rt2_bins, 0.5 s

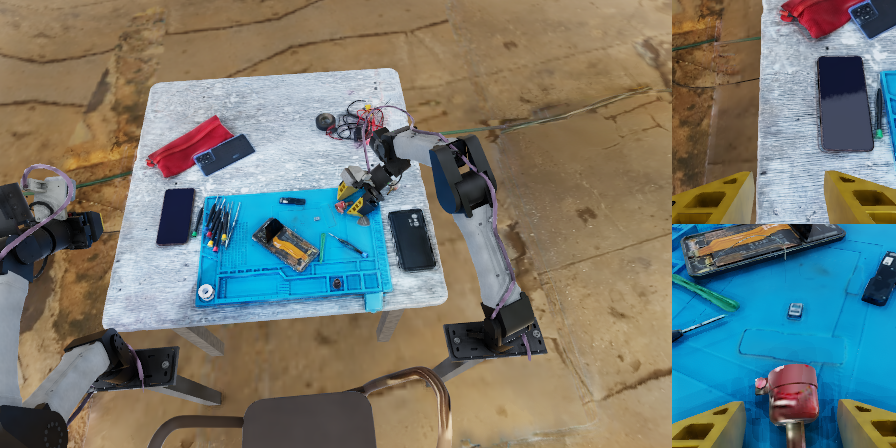R 372 -107 19, -37 80 -47, 91 41 -2, 46. L 254 435 215, 69 0 -72, 0 -100 0, 35. Camera -168 -43 896, 48 -3 -88, -8 -100 -1

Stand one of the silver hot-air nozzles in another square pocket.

0 128 128 129 128 128 127 192 128 128 128 128 128 128 160
